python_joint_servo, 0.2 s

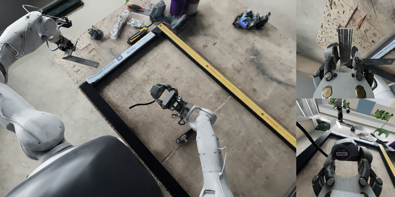R joints -16 -71 9 -69 -47 -46 -15, 427 156 200, -15 98 -10, 96 17 21, 69. L joints 23 10 -10 -74 -15 2 -60, 269 712 104, 18 11 -98, 52 -85 0, 38. Camera 207 -10 945, 21 22 -95, 73 -68 0
right.servo_j([-0.284, -1.240, 0.153, -1.210, -0.823, -0.804, -0.254])
right.gripper.move(0.069)
left.servo_j([0.405, 0.173, -0.167, -1.283, -0.256, 0.027, -1.047])
left.gripper.move(0.038)

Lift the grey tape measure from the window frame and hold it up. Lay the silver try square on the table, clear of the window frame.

right.servo_j([-0.314, -1.365, 0.156, -1.053, -0.952, -0.798, -0.469])
right.gripper.move(0.028)
left.servo_j([0.428, 0.122, -0.117, -1.137, -0.297, -0.034, -1.006])
left.gripper.move(0.000)
